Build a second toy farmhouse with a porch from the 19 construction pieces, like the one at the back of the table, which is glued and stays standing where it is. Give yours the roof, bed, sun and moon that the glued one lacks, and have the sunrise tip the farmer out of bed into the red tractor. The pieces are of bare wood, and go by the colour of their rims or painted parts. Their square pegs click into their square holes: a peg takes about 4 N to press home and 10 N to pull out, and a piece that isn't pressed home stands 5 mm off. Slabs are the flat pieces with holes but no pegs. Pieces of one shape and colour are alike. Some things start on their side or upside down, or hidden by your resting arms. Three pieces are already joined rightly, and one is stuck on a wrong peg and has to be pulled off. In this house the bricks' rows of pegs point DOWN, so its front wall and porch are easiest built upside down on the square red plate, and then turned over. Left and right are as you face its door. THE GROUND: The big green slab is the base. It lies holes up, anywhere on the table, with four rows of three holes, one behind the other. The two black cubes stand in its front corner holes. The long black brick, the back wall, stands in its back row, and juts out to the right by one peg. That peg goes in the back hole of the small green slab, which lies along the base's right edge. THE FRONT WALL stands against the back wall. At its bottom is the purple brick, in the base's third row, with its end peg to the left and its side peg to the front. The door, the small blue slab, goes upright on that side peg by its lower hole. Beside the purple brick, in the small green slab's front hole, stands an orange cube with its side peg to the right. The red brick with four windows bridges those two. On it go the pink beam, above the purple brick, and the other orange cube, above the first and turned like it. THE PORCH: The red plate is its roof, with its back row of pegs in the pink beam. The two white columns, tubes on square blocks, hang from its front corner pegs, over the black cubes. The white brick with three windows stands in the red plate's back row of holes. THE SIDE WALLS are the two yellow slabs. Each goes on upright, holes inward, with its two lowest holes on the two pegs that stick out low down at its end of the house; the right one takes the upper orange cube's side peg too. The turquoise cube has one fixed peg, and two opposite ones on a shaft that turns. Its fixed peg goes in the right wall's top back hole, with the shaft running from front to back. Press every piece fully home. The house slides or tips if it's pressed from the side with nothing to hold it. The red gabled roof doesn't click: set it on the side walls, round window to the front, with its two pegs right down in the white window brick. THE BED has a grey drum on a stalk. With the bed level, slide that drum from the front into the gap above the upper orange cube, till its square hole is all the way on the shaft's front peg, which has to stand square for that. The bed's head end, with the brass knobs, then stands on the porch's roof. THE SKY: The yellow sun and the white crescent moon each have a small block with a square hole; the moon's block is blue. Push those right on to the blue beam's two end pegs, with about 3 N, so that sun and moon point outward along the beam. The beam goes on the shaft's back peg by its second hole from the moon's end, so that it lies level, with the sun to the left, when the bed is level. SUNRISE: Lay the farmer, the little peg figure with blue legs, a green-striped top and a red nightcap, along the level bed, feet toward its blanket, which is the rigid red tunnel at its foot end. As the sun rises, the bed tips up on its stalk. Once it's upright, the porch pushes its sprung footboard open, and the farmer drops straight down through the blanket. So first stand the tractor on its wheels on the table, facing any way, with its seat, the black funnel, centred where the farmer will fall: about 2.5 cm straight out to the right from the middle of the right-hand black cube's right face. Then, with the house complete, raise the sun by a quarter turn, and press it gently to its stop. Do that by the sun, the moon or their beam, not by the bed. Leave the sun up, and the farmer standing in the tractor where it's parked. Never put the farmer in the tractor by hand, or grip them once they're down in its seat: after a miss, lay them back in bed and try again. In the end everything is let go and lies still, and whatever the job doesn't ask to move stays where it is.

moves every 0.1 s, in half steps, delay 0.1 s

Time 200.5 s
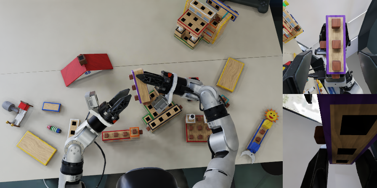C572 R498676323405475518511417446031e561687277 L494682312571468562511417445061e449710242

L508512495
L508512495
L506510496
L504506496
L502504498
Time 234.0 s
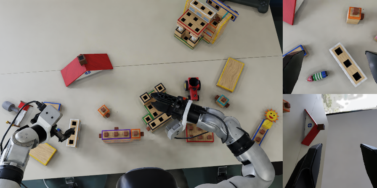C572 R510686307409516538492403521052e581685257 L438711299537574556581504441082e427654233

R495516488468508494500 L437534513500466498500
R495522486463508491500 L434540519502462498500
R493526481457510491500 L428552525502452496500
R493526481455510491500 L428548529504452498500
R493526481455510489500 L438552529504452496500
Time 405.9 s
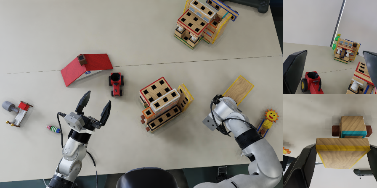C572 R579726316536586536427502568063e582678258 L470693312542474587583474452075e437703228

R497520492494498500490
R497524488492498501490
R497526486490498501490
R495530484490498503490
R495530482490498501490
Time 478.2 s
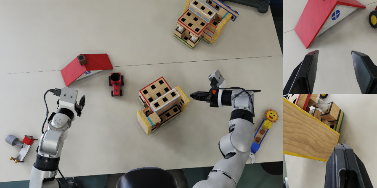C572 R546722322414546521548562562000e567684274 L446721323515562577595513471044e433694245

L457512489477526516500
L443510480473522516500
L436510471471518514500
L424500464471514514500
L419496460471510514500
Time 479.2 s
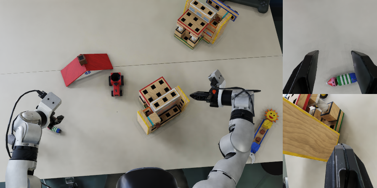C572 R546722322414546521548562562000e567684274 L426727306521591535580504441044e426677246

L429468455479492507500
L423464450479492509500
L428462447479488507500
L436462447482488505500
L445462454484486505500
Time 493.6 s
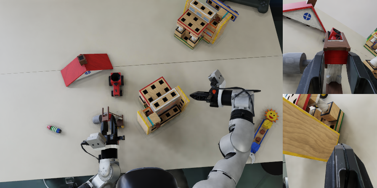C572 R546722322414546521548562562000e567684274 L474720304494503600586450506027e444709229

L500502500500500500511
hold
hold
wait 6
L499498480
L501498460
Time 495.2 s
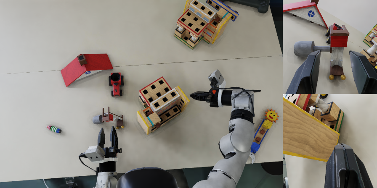C572 R546722322414546521548562562000e567684274 L471720293502504600590456500038e439703222

L453494484493536516491
L455494489493536516494
L454494493491534515500
L452496498491534517500
L456494503493534518500
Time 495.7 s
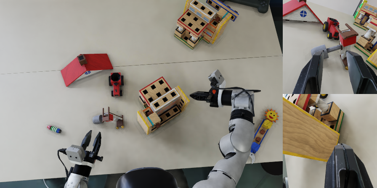C572 R546722322414546521548562562000e567684274 L462719290531512594591469474030e427685225

L455496507493534520500
L453498509492534521500
L457498513492534523500
L457498517492534523500
L460496519494534526500
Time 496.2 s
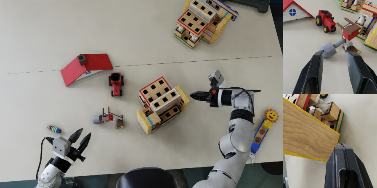C572 R546722322414546521548562562000e567684274 L456718290553521582584478451030e424673229

L462494521494534526500
L464496523494532526500
L468492528494532526500
L472494528494532526500
L478494526494534528500
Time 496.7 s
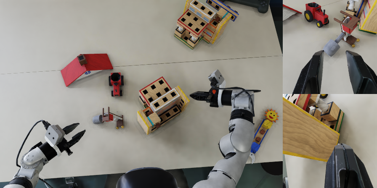C572 R546722322414546521548562562000e567684274 L453717294572535560566488426030e424670234

L484496525494534528500
L486496527496534528500
L492498527496534526500
L496498528496532526500
L500498526496530528500
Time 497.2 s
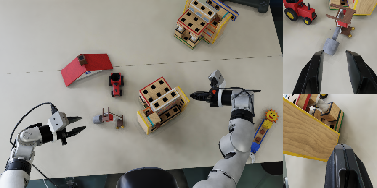C572 R546722322414546521548562562000e567684274 L454718298580548536544494410030e425674241

L506498525496530528500
L514502521496530526500
L519504519496528522500
L515500517499520516500
L509498517501512512500
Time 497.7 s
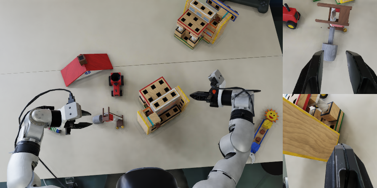C572 R546722322414546521548562562000e567684274 L461720301576564509516495401030e428676251

L507494515501508510500
L509490517503506508500
L509488517504504506500
L511488517504506504500
L511488517504506504500
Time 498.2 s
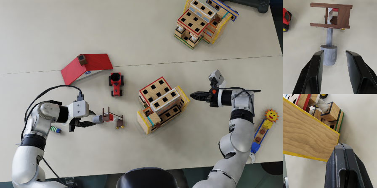C572 R546722322414546521548562562000e567684274 L464722301572569502508494401030e430677255

L509488519504506504500
L503486516
L499484518506496500500
L495482516506494498500
L495482518506494498500
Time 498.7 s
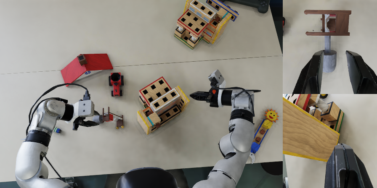C572 R546722322414546521548562562000e567684274 L466723301571571497503493400030e431677257

L493482518506494498500
L493482518506494498500
L497482514506496498500
L499486512
L502490506
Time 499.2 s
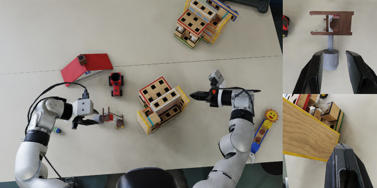C572 R546722322414546521548562562000e567684274 L465721302570571500505495400030e431677257

L502496504
hold
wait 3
L516514501
L526524502
L524528500
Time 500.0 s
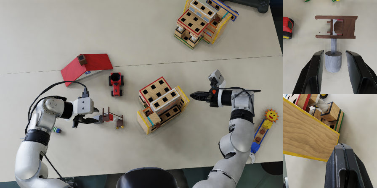C572 R546722322414546521548562562000e567684274 L467721304572570502506497400030e431677257

L519532493
L519530491500502504500
L517528491
L515524491
L513522493
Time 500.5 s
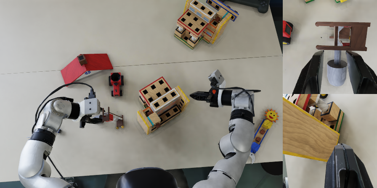C572 R546722322414546521548562562000e567684274 L471725305571570504507498400030e432679258

L511522493
L511522491
L509522493
L507518492
L505514490
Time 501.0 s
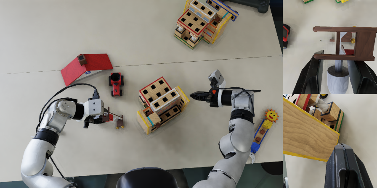C572 R546722322414546521548562562000e567684274 L473727305571570504507498400030e433681259

L499512490
L499512490
L499510492
L499510492498502504470
L500508494498502502470
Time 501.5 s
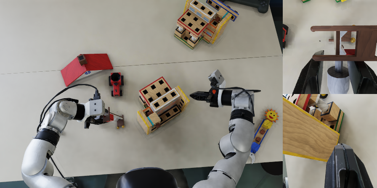C572 R546722322414546521548562562000e567684274 L473728305571570503507498400023e433681259

L500504494498502500484
L498504496498502500491
L498504498500500500491
L498504498500500502491
hold
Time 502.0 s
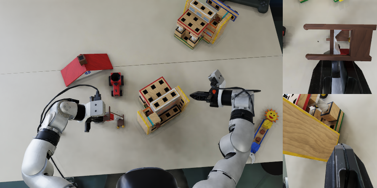C572 R546722322414546521548562562000e567684274 L474728304571570502505498400009e433681259

L498504498
hold
hold
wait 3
R518496497514498495500 L498476498
R537490493529496492500 L500450498
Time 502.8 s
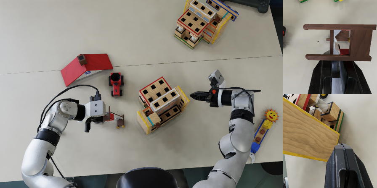C572 R546723322414546522549561563000e568684273 L473728304570571502506497400009e433680258

R545482489541492491540 L490442501491492487491
R535478491545490491540 L487440507486484473491
R531476490547490491540 L481446517483476465491
R527476488549490492521 L474450520483472465491
R521474488549490492507 L478452522483470465491
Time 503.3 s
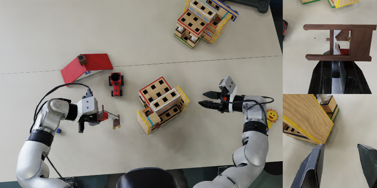C572 R555721318416546529549539578047e576684265 L469722302576565500514484402009e432678257

R521474486549492492500 L484454525483472465491
R515470487549492492500 L488456527483472465491
R513470485549492492500 L490458529481472464491
R507470482549492490500 L494456532483472465491
R507470482551492490500 L498458532483472465491
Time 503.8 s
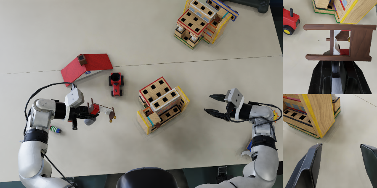C572 R559718312417542537543505590051e582685254 L465717306588547507529459413010e433680259

R501468482551490490500 L501458534482472467491
R499470482551492490500 L505458536482472467491
R496474478549492488500 L511460537482472467491
R490474475549492488500 L513462535485472465491
R486472475549492488500 L517462535485470465491
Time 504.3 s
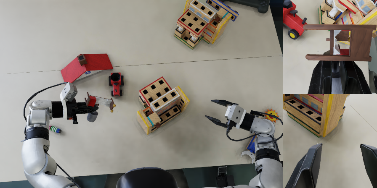C572 R558715307417534545536472589051e584685246 L466713311593531519535438430010e435682260

R484474475549492488500 L519464536483470465491
R478476474549490488500 L526466534482472467491
R476478474547490489500e505490482 L532466532483474465491
R470480472545490489500e505490482 L536464529483474465491
R466486467543490487500 L540464529485474465491
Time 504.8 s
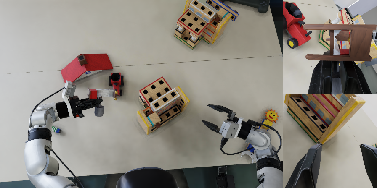C572 R554711302417526550528442577051e585684241 L469712316592519535535421449010e435684260

R462488469543492487500 L544462527485474465491
R460482475547492487500 L548458528485474463491
R456486475545490487500 L550456526485472463491
R456484477547490487500 L552454524487472463491
R453486479545492487500 L555456522487472463491
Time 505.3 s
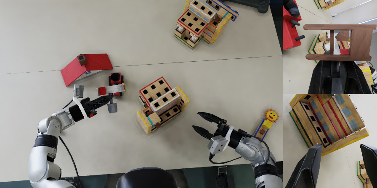C572 R545709296416517551518419556051e585686236 L479712319586510550526407473010e436691255

R453488481545494485500 L552446526489470463491
R449490482545494485500 L553448518487470465491
R447490484545494485500 L545446517488468469491
R449494486541494485500 L539450511490472471491
R455494491535494489500 L536462507490476477491
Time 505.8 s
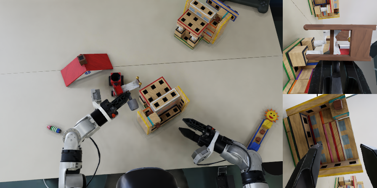C572 R532707293413507549508404527051e581695231 L493710320575501566507400494010e450709247

R462496493529496490500 L532468502491480479491
R480498495517498493500 L518470503499486486491
R484498495514500495500 L510472503503494490491e540510499
R484496497512498497500 L508478501504500494491e536506507
R480496497514498497500 L504480500506500496491
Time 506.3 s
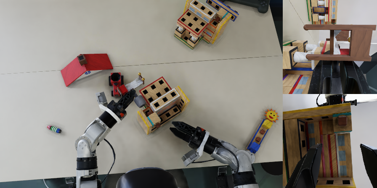C572 R525707292412504547501400509051e577700231 L497707321566499575497400501009e462715244

R482496497512498497500 L504482500506502498491
R484498495510500499500 L506480500506502496491
R484498495510500499500 L508482499504502496491e529500508
R484498495510500499500 L508486499e533502508
R488498495508500499500 L500494500
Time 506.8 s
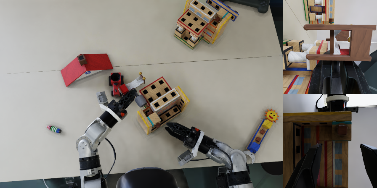C572 R521706292411502546498400501051e574703231 L498705321566497575497400499009e465715244

R494498496 L496504500
R498498496
R498498496
R498498496
hold
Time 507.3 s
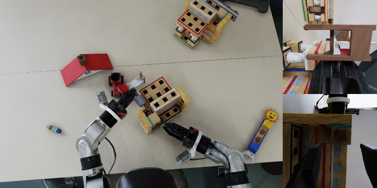C572 R520706292411501546497400498051e574704231 L497706321566498575498400499010e467715245

hold
hold
hold
hold
R487498509498498502500
R476498520
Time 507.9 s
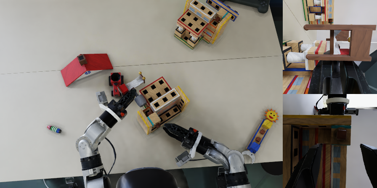C572 R520706291411501546498400498051e573704231 L497706321566498575498400499010e468715245

R479498518
R479502514
R479504510
R475500512
R477500510
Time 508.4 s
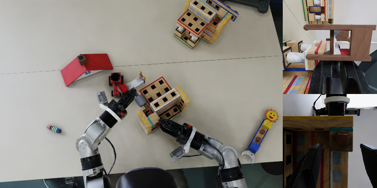C572 R515706295411500545499400499051e571706235 L497705321566498575498400499010e468715245

R479502509
R481502507
R488502505
R488500505
R485500507
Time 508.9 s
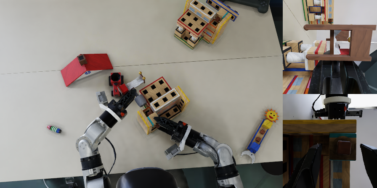C572 R512706296411501545499400499051e569707237 L497705321566498575498400499010e468715245

R488500505500500500466
R492500503500500500466
R496502502500500500480
R496500500500498500488
R496500500500498498488
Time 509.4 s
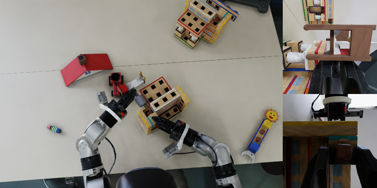C572 R511706297411500546499400500031e569708237 L497705321566498575498400499010e468715245

R496500500500498498488
hold
hold
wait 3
L500498498502500496491
L500496496502502494491
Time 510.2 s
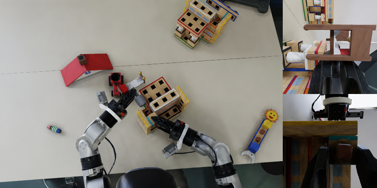C572 R510706297411501545499400500031e569708238 L497705321566498575498400499010e468715245

L500496494
L500502494e520500499
L500502494e526500500
L502504494
L500506496
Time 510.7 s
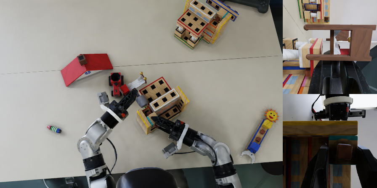C572 R510706297411501545499400500031e569708238 L498705320567495574495400498010e471715245

hold
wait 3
Re500500498 Le494502496
L502502496502500502491
L505500492
Re500500498 L502498494e498502494
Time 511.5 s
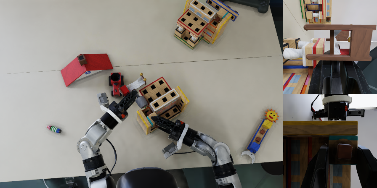C572 R510706297411501545499400500031e569708238 L498705320567495574496400497010e471715244

L502502494
L504502494
Re500500498 L502502496e500502496
L502500496
L504502496
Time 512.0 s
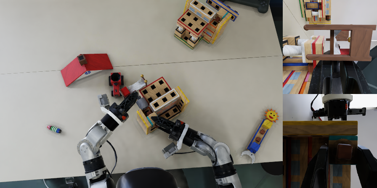C572 R510706297411501545499400500031e569708238 L499705319567495574496400497010e471716243

Re500500498 Le498502496
L502502496
L502502494
Re500500498 L500500496e498502496
L505500492
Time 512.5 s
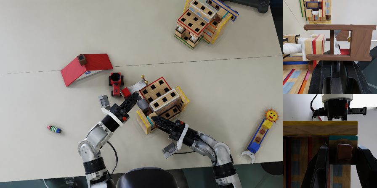C572 R510706297411501545499400500031e569708238 L499705318567495574497400497010e471716242

Re500500498 L504500494e498502494
L505500490
Re500500498 L507500492e499502492
L507500490
L509500487
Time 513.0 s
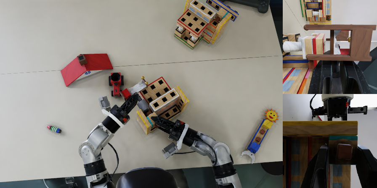C572 R510706297411501545499400500031e569708238 L500705317566495575497400497010e471716241

L507500488
Re500500498 L505502490e499502492
L505502492
L505502492
Re500500498 L502500496e496500494
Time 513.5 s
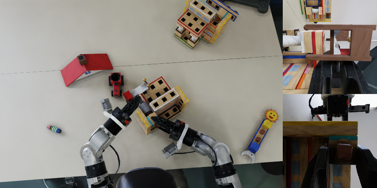C572 R510706297411501545499400500031e569708238 L501705315566495575497400497010e472716239

L502500496
L504498496
L502494496
L500498496
L496504496
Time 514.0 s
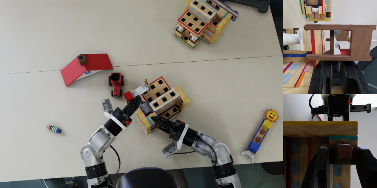C572 R510706297411501545499400500031e569708238 L501705315566496575497400497010e471717239

L500506498
Re500500498 L502506498e498500496
L508508501
Re500500498 L506508500e496500498
L506506502
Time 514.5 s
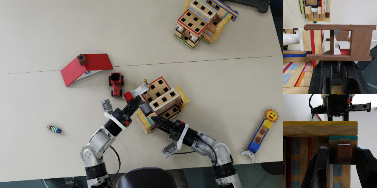C572 R510706297411501545499400500031e569708238 L501705314566494575497400496010e471717238

L510500501
L506502496
L503502492
Re500500498 L503502492e496502494
R502500500 L507502488500504500491
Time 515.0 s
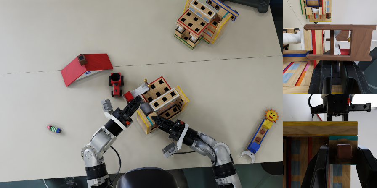C572 R510706297411501545499400500031e569708238 L502705314566495575497400497010e471717238

R502500502500502502490 L511500487
Re500500500 L511500489e498500494
R502498504 L511500489500504500491
R502498504 L515500487500508500491
R502498504e500500500 L513502487500508500491e498500496
